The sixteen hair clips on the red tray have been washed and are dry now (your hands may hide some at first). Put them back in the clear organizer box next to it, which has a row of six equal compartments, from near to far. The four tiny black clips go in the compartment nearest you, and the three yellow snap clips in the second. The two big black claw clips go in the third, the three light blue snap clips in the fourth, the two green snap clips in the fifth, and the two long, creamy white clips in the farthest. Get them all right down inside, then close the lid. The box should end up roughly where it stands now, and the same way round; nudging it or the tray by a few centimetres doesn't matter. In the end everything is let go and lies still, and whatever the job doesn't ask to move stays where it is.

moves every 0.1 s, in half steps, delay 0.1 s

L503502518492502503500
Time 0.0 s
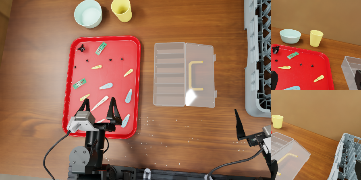C574 R545664267472501596593478528094 L434671275506509599598478496094

L507502536484504503500
L508514552466508507495
L511500557463510509495
L515486563465514511494
L515484565467516513494
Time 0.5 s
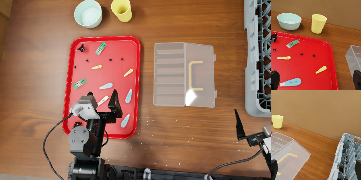C574 R545664267472501596593478528094 L435676283508530595598480499089

L517494565465516513494
L517500563465516513494
L515506561465516513494
L517510561465516511494
L517512561465516511494
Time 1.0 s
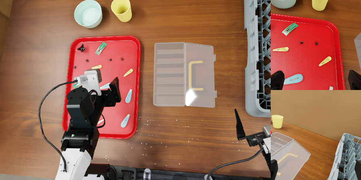C574 R545664267472501596593478528094 L436682294510562578599486499078

L519518559465516511494
L517522559465516511494
L515522559465514511494
L513522561465512513494
L511524561465510513494
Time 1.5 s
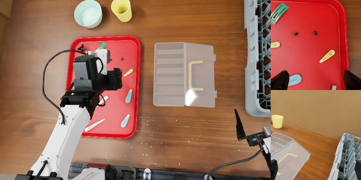C574 R545664267472501596593478528094 L439691303511585552599491495066

L509526563465510513494
L507528564465508515494
L504514550481506512494
L504512548483506509494
L503510542481504510494
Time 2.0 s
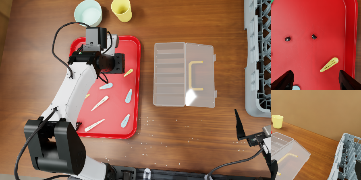C574 R545664267472501596593478528094 L440697312507597524600495492054

L506516548481506510494
L505514534487504509494
L502510532492504507494
L502506530496504504494
L502508530496504504494
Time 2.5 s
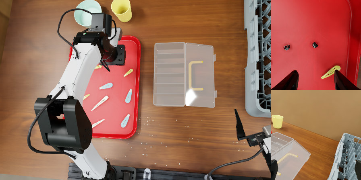C574 R545664267472501596593478528094 L441700318504599514600498492043

L504512524494504504494
L504512524494504504494
L506512524494504504494
L504510522496504504494
L503506518498504504494
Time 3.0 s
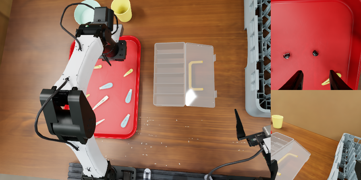C574 R545664267472501596593478528094 L441702321503599510600498491033

L503504512500502504495
L503502510
L503502508
L501502508
L501502508
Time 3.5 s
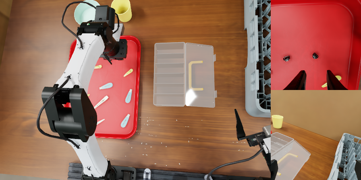C574 R545664267472501596593478528094 L441702322502599510600499491027

L500504504
hold
hold
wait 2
L500510500498502498500
L498520498494502498500
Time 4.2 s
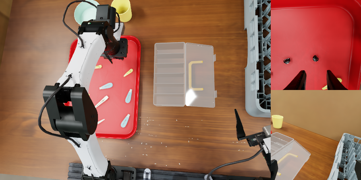C574 R545664267472501596593478528094 L442703323501600510600500490027

L498530496492500499500
L496534496492500499500
L496532496492500499500
L496530498494500498500
L498520500
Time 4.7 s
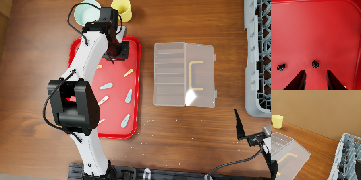C574 R545664267472501596593478528094 L441709322500600504599500489027

L498516498496498498500
L498514498
L498518500496498498500
L498516498
L498516500
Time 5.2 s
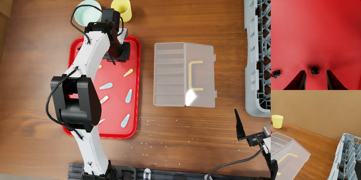C574 R545664267472501596593478528094 L441713322500600501599500489027

L498516500496498498500
L496516496
L498512498
L498510496
L498510496
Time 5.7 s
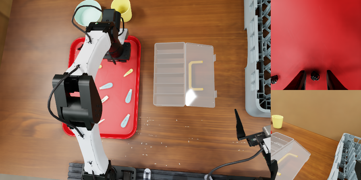C574 R545664267472501596593478528094 L441714322500600500599500489027

L498510496
L498510496
L498510496
L498510494
L498510494
L498508494
L498508494
L498508494
L498508496
L498508494
L498508494
L498508494
L498504496
L498500498
L498500500498500502495
L498500502500500502495
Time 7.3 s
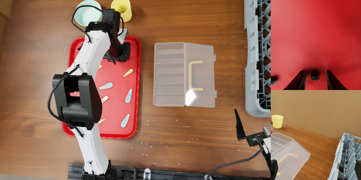C574 R545664267472501596593478528094 L442714322501600500599499489026

L498500502500500502494
L496500500500500502494
L494500502500500504494
L492500501500500506494
L492500501500500506494
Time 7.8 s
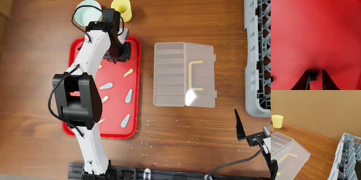C574 R545664267472501596593478528094 L443714322503600499599497489015

L490500501500500506495
L490500501500500506495
L490500501500500506495
L490500501500500506495
L490500501500500506495
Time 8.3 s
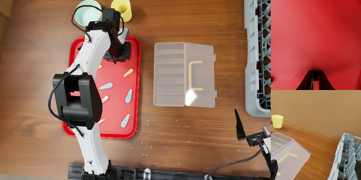C574 R545664267472501596593478528094 L443714322503600499599497489009

L490500501500500506495
L492486503504500506507
L492474503506500504500
L492448505512500503500
L494424506518500503500
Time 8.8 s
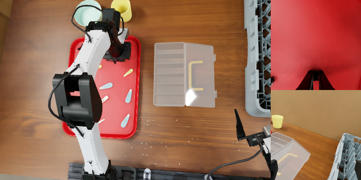C574 R545664267472501596593478528094 L442714322502600499599498489009

L502400498518498501500
L513376493518498497500
L529354482517498493500
L542346477519498490500
L556362468521496490500
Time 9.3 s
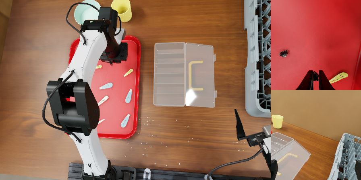C574 R545664267472501596593478528094 L440704317498600498599501490009

L569382458521496488500
L570404444517496489500
L569428432511494489500
L568442426511494487500
L568448426511494487500
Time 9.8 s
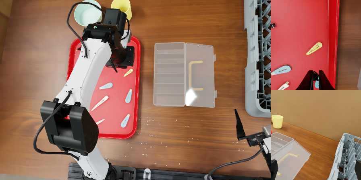C574 R545664267472501596593478528094 L450692307499600502599501490009

L569450428513494487500
L571452430513492485500
L571456430513492485500
L575460432513492485500
L579464436511492485500
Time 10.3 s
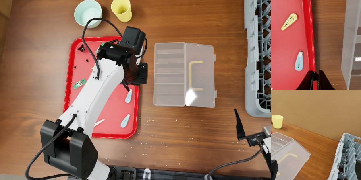C574 R545664267472501596593478528094 L462691292500600503600500490009

L577466438511492485500
L582472445509490483500
L584476451509490483500
L583478459509490483500
L576482468507490485500
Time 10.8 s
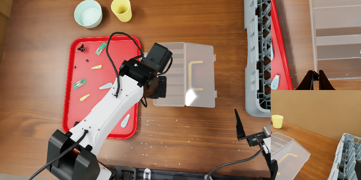C574 R545664267472501596593478528094 L476692283502600505600499491009

L565484479505490486500
L557488486505492488500
L551488490503494488500
L542482493505496490500
L540476499505496488500
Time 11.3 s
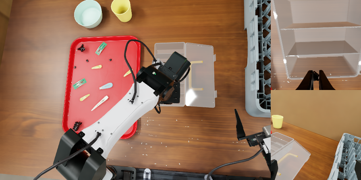C574 R545664267472501596593478528094 L485695279503600505600497493009

L540474503507496487500
L542472503507498487500
L542472503507498487500
L542470503507498487500
L542472503507498485500
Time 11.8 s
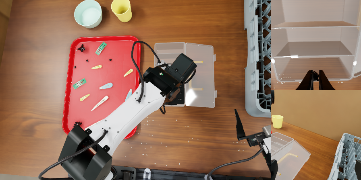C574 R545664267472501596593478528094 L488696279502600505600498495009

L538470503507498485500
L532468501507498487500
L530466502507500487500
L528464502507500487500
L526464504507500487500
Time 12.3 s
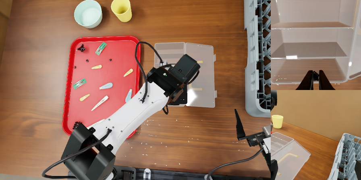C574 R545664267472501596593478528094 L490697279503600505600498495009

L526466504507500487500
L522470500505500488500
L516474499503500490500
L512476499503500492500
L508480499503500492500
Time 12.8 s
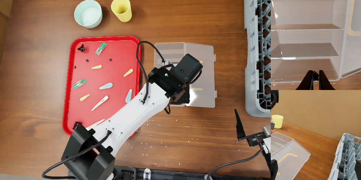C574 R545664267472501596593478528094 L492695279505600507600496495009

L506486498
L502496498
hold
L498504498
L498504498
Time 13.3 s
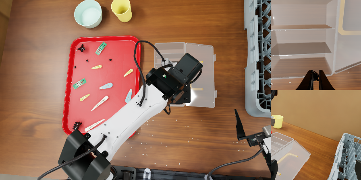C574 R545664267472501596593478528094 L493692279508599509600492495009

L498504498
L498504498
L496504498
L496504498
L496504498
L496504498
L498514498496500504500
L498524496494500506500
L498534496493500509500
L498544494491500509500
L498554494489500511500
L497556492487500513500
L495556490487500513500
L497554492487500513500
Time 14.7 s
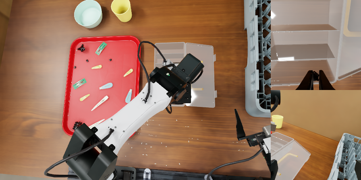C574 R545664267472501596593478528094 L493697279505600505600495496009

L498548494489500511500
L500544496491500509500
L502530498492500507514
L502522498494500504506
L502518500
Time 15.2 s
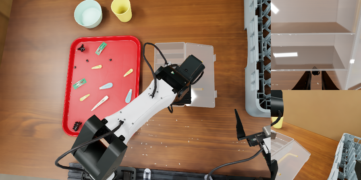C574 R545664267472501596593478528094 L493703278501600501600499496017

L502516500
L502516500
L502516500
L504512500
L504494502502500500500
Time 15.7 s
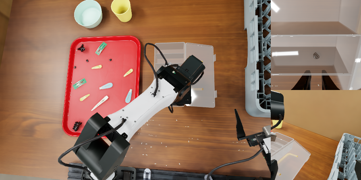C574 R545664267472501596593478528094 L493705278500600499600500496016

L506478504506500496500
L506460504509500491500
L504444506513500489500
L506428506517500485500
L504422504519500484500
L483434513513500489500
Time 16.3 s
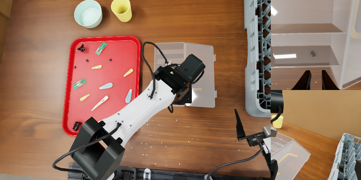C574 R545664267472501596593478528094 L494699279504600504600496495016

L462448521508500495500
L441466535504500500500
L428472550
L441472545506502498500
L441474543506504500500
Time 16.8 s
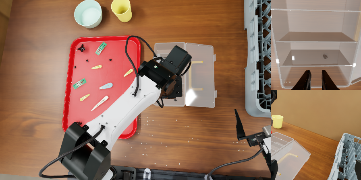C574 R545664267472501596593478528094 L485695284505600506600495499016

L437478545506506500500
L430484550506506500500
L426490550504506500505
L426494550504506500505
L428498550502506502500
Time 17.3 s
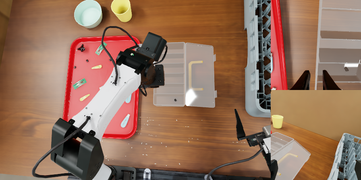C574 R545664267472501596593478528094 L472694294505600507600495501019

L426506550500508504500
L426510550498508504500
L423510546498508504500
L423508546498506504506
L423510546500506504506
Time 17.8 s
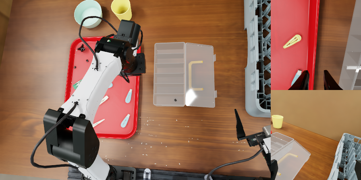C574 R545664267472501596593478528094 L457695304503600508600497502022

L425510546500506504500
L423516546498506504500
L423520546498506504500
L429522540498506504500
L436524533498506504500
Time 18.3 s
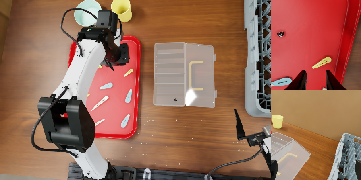C574 R545664267472501596593478528094 L441699315502600507600498503025

L446522528498506504500
L454520524498506504500
L459516519500506504500
L471510512500504504500
L473508508
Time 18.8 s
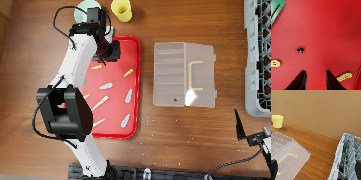C574 R545664267472501596593478528094 L435703320501600506600499502025

L475510510
L473512510
L471514512
L473512512
L473510512
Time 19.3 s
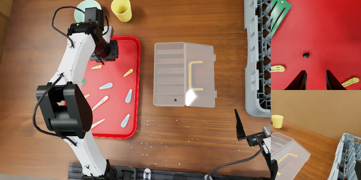C574 R545664267472501596593478528094 L433705321501600505600499502026

L475508510
L479506508
L482504505
L484502505
L486502505
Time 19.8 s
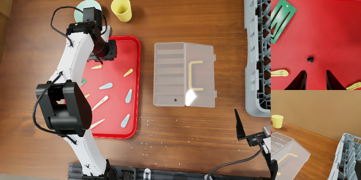C574 R545664267472501596593478528094 L431706322501600505600499502026

L486502505
L488502503
L490500503
L494500500
hold
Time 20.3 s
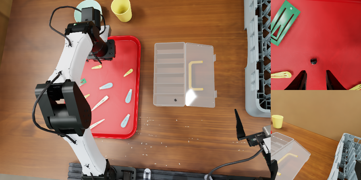C574 R545664267472501596593478528094 L430706322501600506600499501026

hold
hold
L496512500496500500500
L496524500494500500500
L496534498490500501500
L496538496490500501500
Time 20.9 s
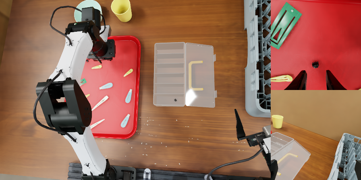C574 R545664267472501596593478528094 L429708323500600504600500501026

L496532496492500501500
L498526496492500499500
L498514496
L500506498
L502502498498500500495
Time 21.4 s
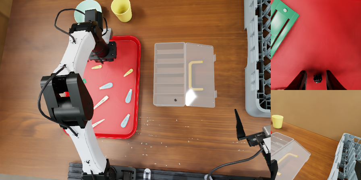C574 R545664267472501596593478528094 L428714323500600500600500501026

L502502496498500500495
L502502498498500500494
L502502496498500500494
L502502496498500500494
L502502496498500500494
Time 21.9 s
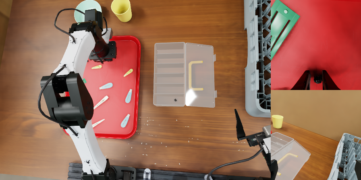C574 R545664267472501596593478528094 L428714323500600500600500501016

L502502496498500500495
L502502498498500500495
L502502498500500500495
L502502498500500500495
L502502498500500500495
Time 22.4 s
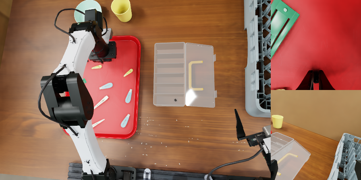C574 R545664267472501596593478528094 L428714323500600500600500501009

L502502498500500500495
L500488500502500500507
L502476498506500500500
L500452504512500499500
L500428502516500501500
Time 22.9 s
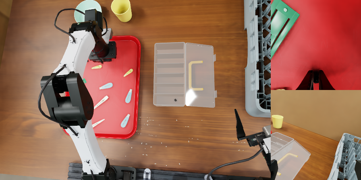C574 R545664267472501596593478528094 L428714323500600499600500501009

L510402495516500499500
L517382489516500499500
L530372474514500497500
L546370466514502497500
L559392455514502495500
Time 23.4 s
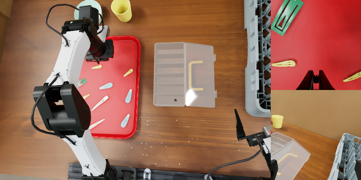C574 R545664267472501596593478528094 L431698318500600503600500499009

L564418447512500495500
L563440437508498493500
L546460452504496496500
L546468450506496496500
L552474442506496494500
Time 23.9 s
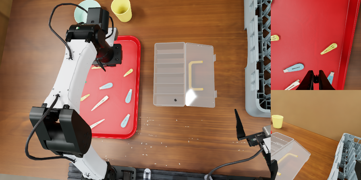C574 R545664267472501596593478528094 L441689310501600505600499497009

L563472431506496494500
L549470456510496493500
L549472456510494493500
L552478448508494493500
L563480435507496491500
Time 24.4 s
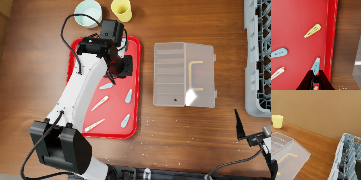C574 R545664267472501596593478528094 L450688299501600505600499496009

L548478452508496493500
L549480454507494491500
L556486451505494492500
L570490440505496492500
L553486458505494492500
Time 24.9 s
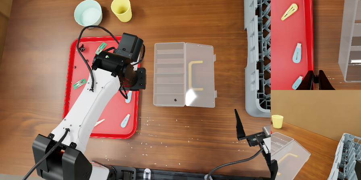C574 R545664267472501596593478528094 L461688288503600506600498494009

L553490464505492492500
L563496465505492492500
L575500460505494492500
L554494470505494492500
L547498480504492494500
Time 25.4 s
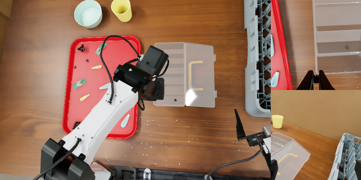C574 R545664267472501596593478528094 L475690281505600507600496492009

L545502486502492494500
L547506488502494494500
L544510493502496496500
L532502498502496496500
L528498500502496496500
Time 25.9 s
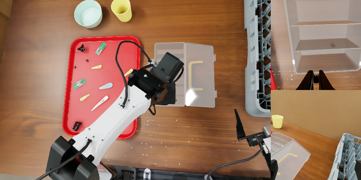C574 R545664267472501596593478528094 L483692278506600507600495493009

L529494506504496494500
L531494508506496494500
L531492508506496494500
L531492506506496494500
L531490508506496494500
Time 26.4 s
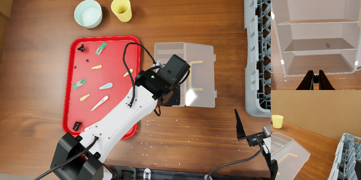C574 R545664267472501596593478528094 L486694278506600506600495494009

L529490508506496496500
L523488508504498496500
L517488509506498496500
L513486509506498496500
L511486507506498496500
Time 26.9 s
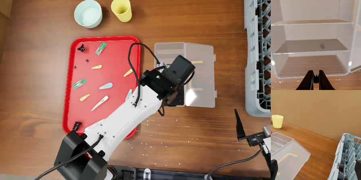C574 R545664267472501596593478528094 L488695278506600507600494494009

L511486507506498496500
L511486507506498496500
L511486507504498496500
L508488505
L504492504
L502496500
L500496500
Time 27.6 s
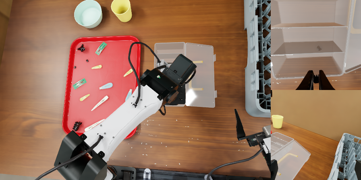C574 R545664267472501596593478528094 L490694279507599508600493495009

L500496500
L500496500
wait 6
L500506500498500500500
L500516500496500502500
L498526500494500504500
L498536500492500507500
L498546498489500509500
L498554498487500511500
L496554498489500511500
L496552496489500509500
L496546498489500509500
